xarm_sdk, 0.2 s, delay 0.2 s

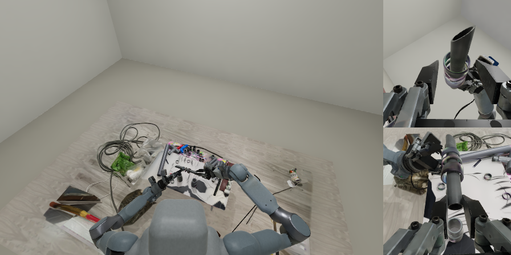R 463 -84 199, 28 77 -57, 94 -35 -1, 19. L 491 12 186, 36 -77 52, -60 24 77, 46. Camera -88 -18 1243, 68 -3 -74, 0 -100 3
right.set_servo_cartesian([463.2, -83.8, 199.3, -179.5, -55.0, 69.3])
right.set_gripper_position(159)
left.set_servo_cartesian([490.9, 11.6, 186.0, 55.8, -22.2, 39.5])
left.set_gripper_position(387)

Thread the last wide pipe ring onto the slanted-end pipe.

right.set_servo_cartesian([462.8, -83.7, 199.4, -179.5, -55.0, 69.5])
right.set_gripper_position(0)
left.set_servo_cartesian([480.2, 39.7, 173.7, 68.2, -28.9, 31.3])
left.set_gripper_position(393)
